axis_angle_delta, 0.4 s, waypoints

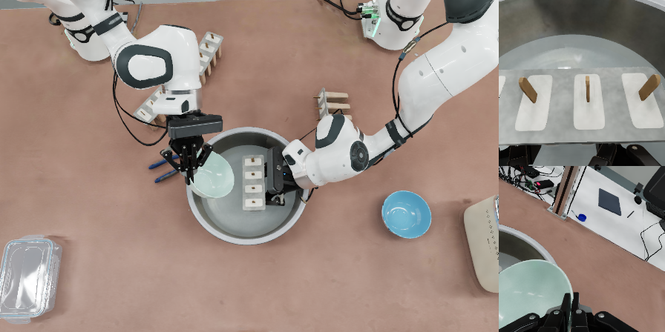R 578 -137 220, 78 -3 -63, 30 -86 41, 7. L 554 36 34, -2 -67 -75, -100 2 0, 61. Camera 830 29 1042, -32 -2 -95, 2 100 -3

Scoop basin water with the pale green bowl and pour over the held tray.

right position: -0.2 -0.2 0.1; rotation: 0.18 0.92 -0.35 0.3; gripper: 0.0
left position: 0.4 0.1 -0.8; rotation: -0.34 0.14 0.93 0.6; gripper: 2.1
